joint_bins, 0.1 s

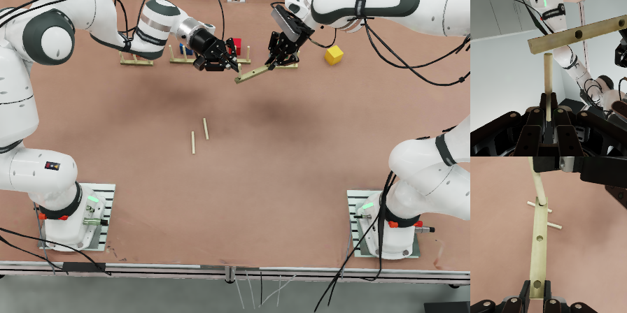R joints -39 28 76 -119 13 130 -94, 428 -118 243, -29 54 -79, 87 49 1, 17. L joints -3 39 -31 -100 -69 91 -36, 366 -7 305, -67 -74 5, 73 -65 21, 7. Camera -315 0 1169, 40 -1 -91, 2 -100 2

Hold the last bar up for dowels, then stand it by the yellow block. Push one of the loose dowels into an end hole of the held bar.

128 128 128 128 128 128 128 0 128 128 128 127 128 128 129 1
